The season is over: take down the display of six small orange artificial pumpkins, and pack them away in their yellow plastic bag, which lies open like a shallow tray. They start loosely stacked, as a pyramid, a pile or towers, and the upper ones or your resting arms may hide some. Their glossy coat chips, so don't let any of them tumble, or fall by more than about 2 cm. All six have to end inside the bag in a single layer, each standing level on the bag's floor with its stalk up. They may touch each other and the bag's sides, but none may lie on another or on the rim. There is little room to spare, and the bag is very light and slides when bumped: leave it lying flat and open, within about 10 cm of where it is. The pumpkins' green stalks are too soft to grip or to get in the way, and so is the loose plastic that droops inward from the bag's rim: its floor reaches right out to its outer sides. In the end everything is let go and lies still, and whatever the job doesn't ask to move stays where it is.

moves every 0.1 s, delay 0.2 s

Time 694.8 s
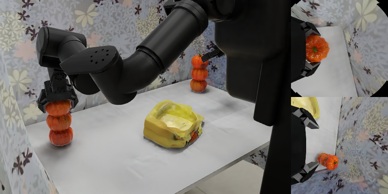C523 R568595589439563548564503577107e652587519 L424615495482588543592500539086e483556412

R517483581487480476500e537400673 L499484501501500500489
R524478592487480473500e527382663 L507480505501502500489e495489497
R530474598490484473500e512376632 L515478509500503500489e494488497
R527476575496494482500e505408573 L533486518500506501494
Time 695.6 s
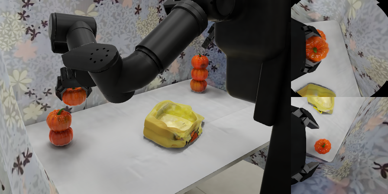C523 R573591622456588518538500592107e661546578 L443606504487589544596500528078e482558415

Re507484503 L564498536501512500500
Re508480504 L566498537501512499500
R504501503 L564498536500512500500e490503530
L564499535500513500500e491505535
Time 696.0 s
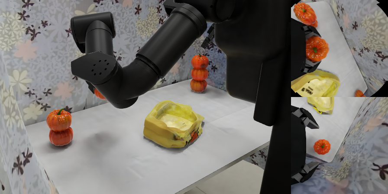C523 R573591622456588518538500592107e662544578 L470606519495588547599500511078e482565424

L566500535500513499500
Re503486503 L566501536501512499500
Re504484503 L566503536500513499500e498505545
R502500502 L566516535500513500500e504507544
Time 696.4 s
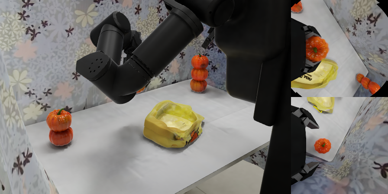C523 R572591621455588518538501593107e663541579 L497606533503588547600500494078e481568440

L565527534500513501500
L562534528499511499500
Re501492502 L555534525500510499500
Re502490502 L535524514500506499500e504500517
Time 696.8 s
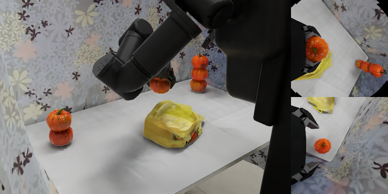C523 R573591621456588518538500592107e664537579 L522615547510588546597501478078e485573456

R502500502 L520513506499504499500e492491510
L502505502
hold
hold
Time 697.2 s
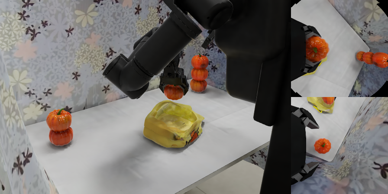C523 R573591621456588518538500592107e665535579 L532622551513588545596500471078e488575462

hold
R494508504500500500494 L500507500
R488517507500500500494 L499514500
R486530504499499500489 L499524498
R488537504499499500490 L500530497e496498493
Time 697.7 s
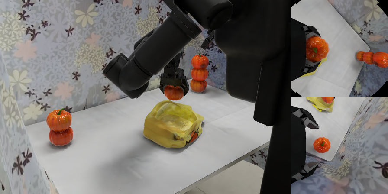C523 R571594623456588519538499592103e663537580 L532625552513588545596500471078e488574462

R495540499499500499493 L501531496e497498494
R499538497 L499529497
R501530497 L500523498
R501523496 L500518497
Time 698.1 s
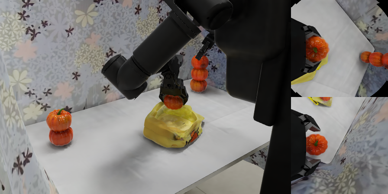C523 R568608625456588519538499592095e660543580 L532636552514588546596500471078e487574460

R500514498 L500511498
R500508498 L500506499
R500503499 L500503499
R500502498
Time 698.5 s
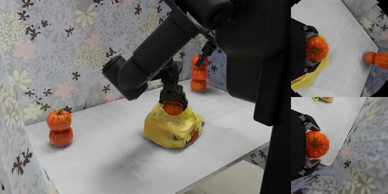C523 R568614625457588518538499592095e659545579 L532641551513588545596500471078e488575459

R500502498
R500502499
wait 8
R500499499500500500494 L500500500500499500514
R500497498500500500494 L500499500500499500512
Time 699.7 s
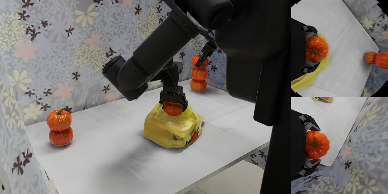C523 R568615625457588518538500592095e659545579 L532641551514588545596500471078e488575459

R500494499500500500489 L500498501500499500508
R500491500500500500489 L500497501
R500487502500500500489 L501487501
R499484502501500500489 L501477501
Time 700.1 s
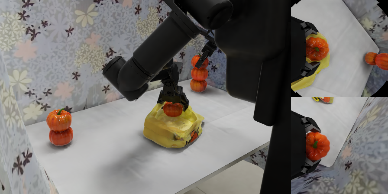C523 R568614623457589517538500593084e659545579 L532641551513588545596500472089e488575459

R497479496501500501489 L497464501
R496476489501499501489 L493456500
R492483472501496500494 L476452493501499500500
R487491457501494500494 L462451485500498500500
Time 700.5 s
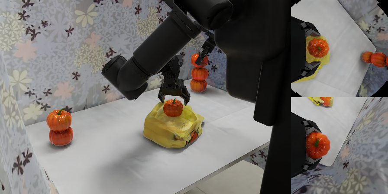C523 R567607621457588517537500593079e660544579 L531629549513589544596499472089e485573458

R485498442500492500494 L445455477500496502500
R484499436499492500504 L439459473500495502500e462454464
R483499433499492500500 L436473469499495502500e467451457
R482499434500491501500 L435483469499496503500
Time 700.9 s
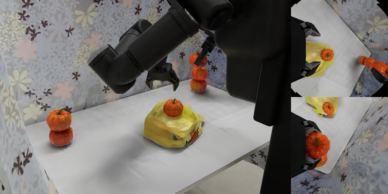C523 R562605600456589513529500596079e660546578 L513611539512590543597498476089e477562449

R483500432500491501500 L437492467498496502500
R483500432500491500500 L438496467498495502500
R483504432499491500500 L439499466498495501500
R482508432499491500500 L439500465498496501500
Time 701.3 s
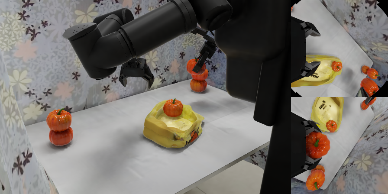C523 R554605573454588509518499598079e654554576 L487607526508591541598499482089e469545431

R483520432499491500500 L438500465497496502500
R483530431499491500500 L439501464497495501500
R487533439499493500500 L439501465497495500500
R490531447499494500500 L438502464497495501500
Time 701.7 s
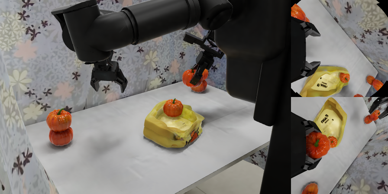C523 R547613547453588504507499600079e644565572 L462607513506592539599500487089e469532418

R495521468499496499500 L439502465497495501500
R498511482 L440502464497495500500
R498504496 L448501470498496500500
R500501497 L454501473498496501500
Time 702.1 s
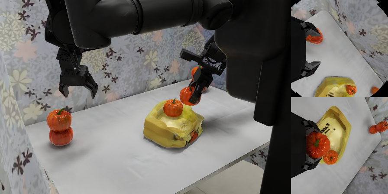C523 R543622532453588501501500600079e638574566 L437607499503593536600499492089e471525413

L472501484499497500500
L486501492
L496501499
hold
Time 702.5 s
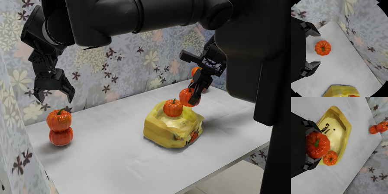C523 R543622532453588500501500600079e638575565 L424607491502594534600500496089e471524412

hold
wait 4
R501507500500497500500 L501508506500500500505
R501514501500494500500 L501516512500500500505
R503524502500494500500 L502528510
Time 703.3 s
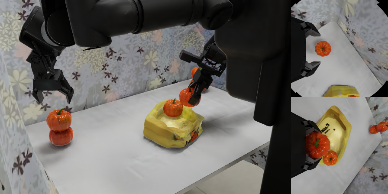C523 R543623531453588499499500600079e638574565 L424608492501594534600500496090e471526413

R503529503501495500500 L500536505
R504530500500497499500 L501539500
R503529499 L502537499
R502524500 L501528498
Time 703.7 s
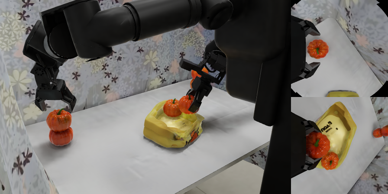C523 R544633532452588496492500600079e640574565 L424621495502594535600500496094e470533417

R503518500 L501521498
R502510501 L499512499
R501506501 L500507499
R500503501 L500502500
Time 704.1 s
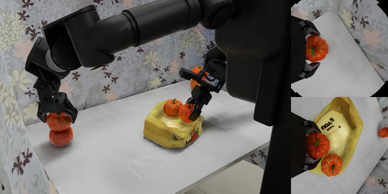C523 R544640531453588495491501600079e641575564 L424630495502594535600499496094e470538419

hold
hold
hold
R500500500500500500514 L500499500499500501494
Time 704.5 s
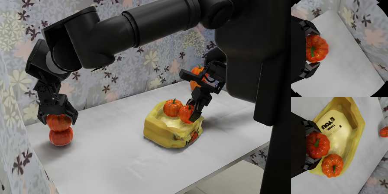C523 R544641532453588496492500600079e641575564 L424631495502594535600499496094e470538419

R500500500500500500512 L500498500499500501494
R500499500500500500509 L500494501500500500489
R500498500 L499492500501500500489
R500488501 L499487500501500500489
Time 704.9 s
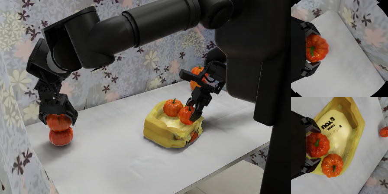C523 R544641532453588496492500600089e641574564 L424630495501594534600500496087e470538419

R500477501 L499484500500500500489
R499464506 L508481503500504500494
R499456510 L517478505501508500494
R503452529 L538486508501516500494
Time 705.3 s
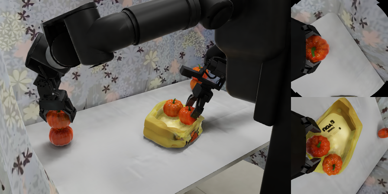C523 R545633531454589494491502600089e641573566 L426625495502594534600500494081e470535417

R508452545 L555494510500523500504
R513455563503502501500 L571501510499528499500
R516458569503502501500 L574501510500530499500
R519471573503502501500 L575501510500530499500
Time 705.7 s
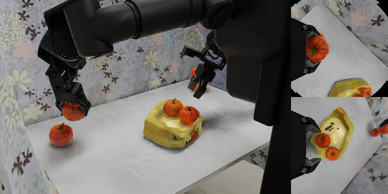C523 R549615545454589494491503600089e646563573 L445621499512594532593501465081e471531414

R519481572502502501500e535454512 L574501510499529499500
R521491571e533458506 L575500512500530499500
R521496572503502500500 L576500513501530499500
R523499568 L575500512500530499500
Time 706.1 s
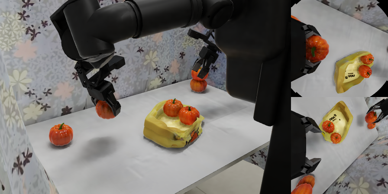C523 R557607573453588495492501600089e658547579 L475621503524594523569500428081e471534415

R523499567 L575499512500530499500e505541517
R523500568 L566499512501526499500e507542518
R522500568500502500500 L560501510501522498500
R519500560 L537505506500514499500
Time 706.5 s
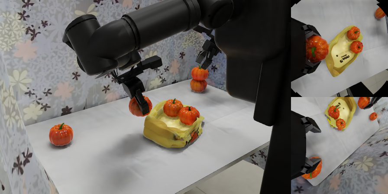C523 R566607600453588496493500600089e665538579 L504621508531594511534500406081e472545421

R517499553501503500500 L521507503500507499500
R510499533 L506505500
R505499517 L502501500
R501499505
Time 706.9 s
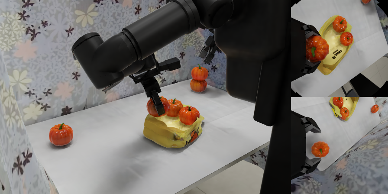C523 R573607621453588498496500600089e665535579 L515623509533594507521500402081e474553425

R500499503
R499498501e499504499
R499498501
hold
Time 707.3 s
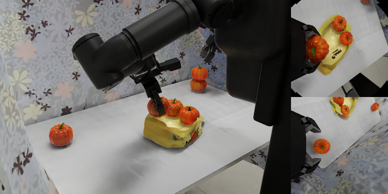C523 R573607622453588498495500600089e665536579 L515623509533594507521500402081e474553426

hold
hold
hold
hold
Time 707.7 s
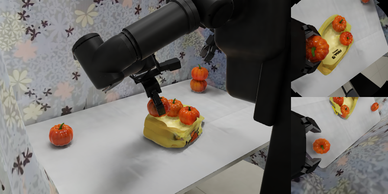C523 R573607622453588498495500600089e664538579 L515623509533594507520500402081e474554426

hold
R494508502 L499507499
R488517503 L498514499
R489530501 L500525498
R492537502 L501531499
R498540500 L502532498
R501537499 L501530498
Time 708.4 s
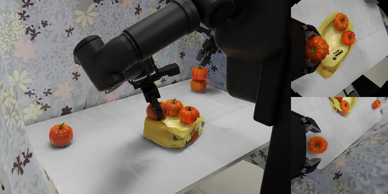C523 R568616624452588498495499600089e660542580 L514632510533594507520501402081e475556426

R503529499 L501524498
R502523499 L501518498
R501514500 L501510499
R501508499 L501506499
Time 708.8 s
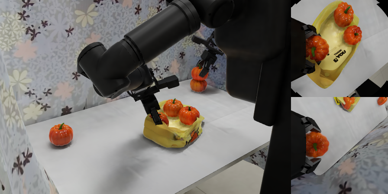C523 R568628623452588498495500600089e658547579 L514641509533594507520500402081e477559427

R501503500 L501503500
L501501499
hold
hold
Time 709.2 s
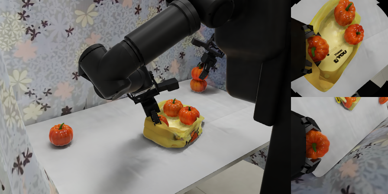C523 R568630623453588498495500600089e657548579 L514642509533594507521500402081e477560428

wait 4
R500499500500500499494 L500501500500501500514
R500498500500500499494 L500500500500501500512
R499494500500500500489 L500499500500500500509
R499491500500500501489 L500497501
R499486501500500501489 L499486500
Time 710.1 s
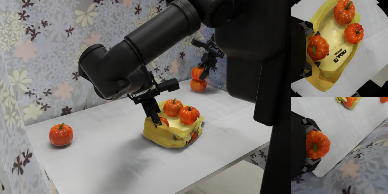C523 R569630623454589498495500600083e657548579 L515643509534594507520500402092e477559427

R499482502500500500489 L498476500
R495478492500496500494 L487464500501495500500
R492476483500493501494 L477458498501490499500
R485484462500487501494 L454464494501482499500
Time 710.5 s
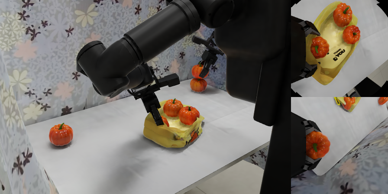C523 R569624622454589497494501600080e658546579 L514634508534594507523499403092e475554424

R481493444500481500504 L439473490501476499500
R478499430500477500500 L428486486501472499500
R478499428500476500500 L427495485501471499500
R477499426499476500500 L426500483501471499500
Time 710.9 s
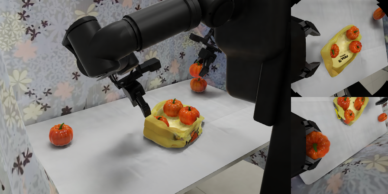C523 R562621602456589486470500595080e659545579 L492622505533592521552500415092e472539416

R477498427499476501500 L427500484501471499500
R477498427500476501500e479519500 L426500483501471499500
R477498427500476500500e473522500 L427500484502471499500
R477499425498476500500 L426500484502471500500
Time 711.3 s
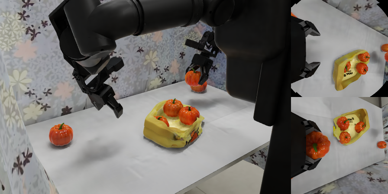C523 R553621573463589473439499579080e652549580 L462622499524591535583499444092e472528411

R478499427499475500500 L427500484502471500500
R478498428500475501500 L435499486503474500500
R478498427500476500500 L443499489503478500500
R478498428500476500500 L464499494502486500500
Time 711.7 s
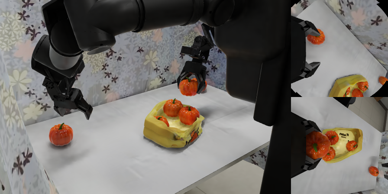C523 R543621542475588460415500553080e637557580 L434623492508589545598500482092e472527411

R478498429500476500500 L481498498501493501500
R479499430500476500500 L493499501
R478499430500476501500 L498499501
R480500438500478500500 L500499502
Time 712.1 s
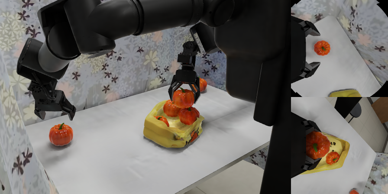C523 R535620512490588454402501522080e614562576 L424623490502589546600500495092e472528411

R483500446501481500500 L500499501
R488504467501488500500e470504479
R494507483500494500500e487506486
R498506494
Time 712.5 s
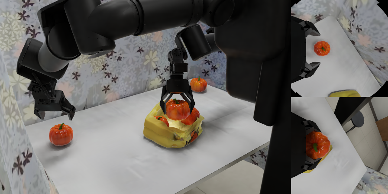C523 R528621490502588453400500495080e595563569 L424623490502589546600500495092e472528411

R500501498
hold
hold
R500507501 L499508507
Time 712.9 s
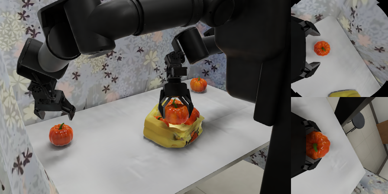C523 R527622489503588453400500494080e592565566 L424623490502588547600500495092e472530412

R501514502500499500500 L499516514
R502525502 L502528515
R501531502 L500535512
R501532500 L501538505
R501529499 L502536501
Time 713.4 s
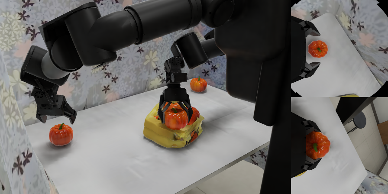C523 R527631490503588453400500493080e593566565 L423633496501588547600501495092e472538416

R501522499 L501528499
R501517500 L502522498
R500510500 L501513499
R500505500e504506495 L501508499
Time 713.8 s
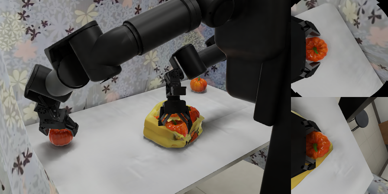C523 R527641490504588453400500493080e594569562 L423644496501588547600501495092e473547420

Re503506496 L501503499
R500499498
hold
hold
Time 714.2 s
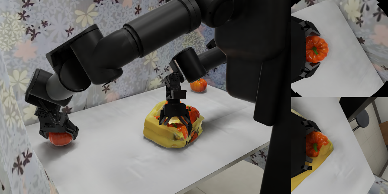C523 R528642489504588453400500493080e595571561 L424645496502588547600501496092e473548421

R499499501500500500514 L501500500500500499494
R499499501500500500512 L502499500500500499494
R499498500500500500509 L501495500500499500489
R499497500 L500493500500500500489
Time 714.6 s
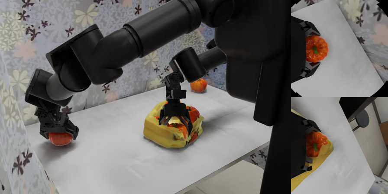C523 R528642489504588453400500493088e595571561 L424645496502588547600500495088e473548420

R499485501 L499491500500500500489
R500473502 L499489500500500500489
R502462514500504501500 L500478500500500500489
R506457526500507501500 L502470500500500500489
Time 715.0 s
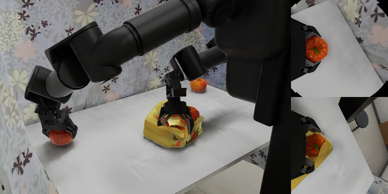C523 R528637489504588453400501492090e597570563 L424642496502588547600500496078e473544419

R512464546501513501500e538491527 L514463503500504501494
R517474560501517501500e552492528 L528462505500507501494
R522487567500519500500 L548471507500511500494
R522494568499520500500 L561481508500514500504
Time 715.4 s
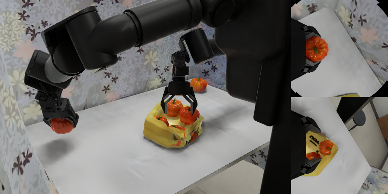C523 R533623507496589454400500510090e609565572 L430628497504588547600500491077e472535414

R523499570500520500500 L570493508500516499500
R523499570500520500500 L571499508499516499500
R523499570500520500500 L572501508499516499500
R523499570500520501500 L570500509500516500500
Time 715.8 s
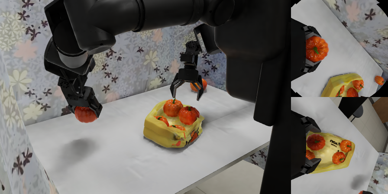C523 R543622535483588456407501537090e632560579 L456623500514588545596500471077e472526410

R523500571500520500500 L570500508500516500500
R524500572501520499500 L571500509500516499500
R523499572501520500500 L571500510500516499500
R523499572500520500500 L571500510501515499500
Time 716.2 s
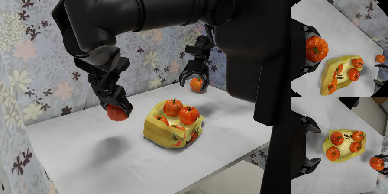C523 R552622564471588463421500562090e650553579 L484623504523589540586500449077e473529411

R524500573501521500500 L572499511501515499500
R524500572501521500500e515494495 L571499511500516499500e512555513
R524500571500520500500e510497496 L572497512501516498500e516560519
R524500570500520500500 L573498511501515498500
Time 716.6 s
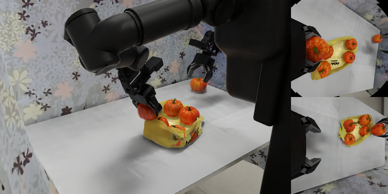C523 R562622593462588474443499582090e658547579 L512623507531589533572500431077e474544416

R521499565500518500500 L564499508500513499500
R518498557500516500500 L555498508501512499500
R510498536500510500500 L533498505501508499500
R504498518500505501500 L518499502500504499500
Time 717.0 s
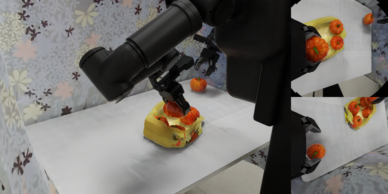C523 R571622619457589484465500594090e660546578 L538623511538589527558500419077e479562426

R499498506 L505500501
R499498503 L503499501
R498498501
R498498501
